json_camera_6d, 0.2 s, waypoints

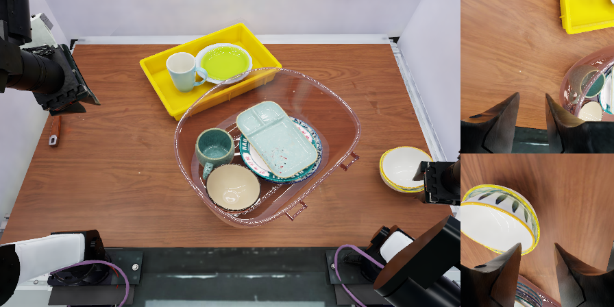R 425 78 672, 27 31 91, -13 95 -28, 37. L -281 -102 594, 6 -8 99, 90 -42 -9, 29. Camera 722, -1 -51 -86
{"right": {"position": [0.425, 0.078, 0.672], "rotation": [0.955, 0.038, -0.295, -0.125, 0.951, -0.281], "gripper": 0.037}, "left": {"position": [-0.281, -0.102, 0.594], "rotation": [-0.423, -0.905, -0.046, 0.904, -0.418, -0.089], "gripper": 0.029}}

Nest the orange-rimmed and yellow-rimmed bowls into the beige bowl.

{"right": {"position": [0.428, 0.087, 0.707], "rotation": [0.953, 0.039, -0.300, -0.126, 0.952, -0.277], "gripper": 0.038}, "left": {"position": [-0.281, -0.101, 0.594], "rotation": [-0.422, -0.906, -0.046, 0.905, -0.417, -0.089], "gripper": 0.028}}
